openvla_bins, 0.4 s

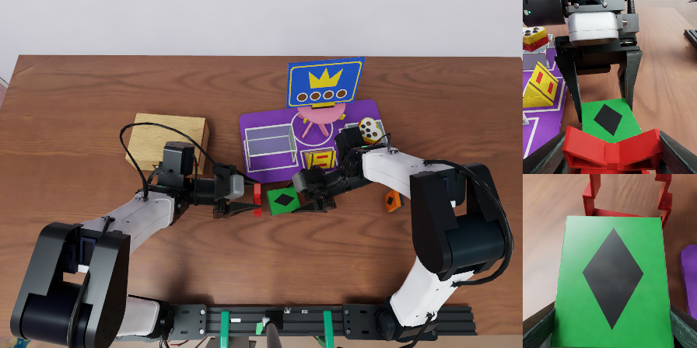R 79 62 760, -83 36 43, -23 -91 33, 58. L -14 47 690, 96 7 27, 3 93 -36, 50. Camera 793, 1 -35 -94

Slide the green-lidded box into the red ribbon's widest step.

120 128 127 128 128 128 45 128 128 128 128 128 128 22
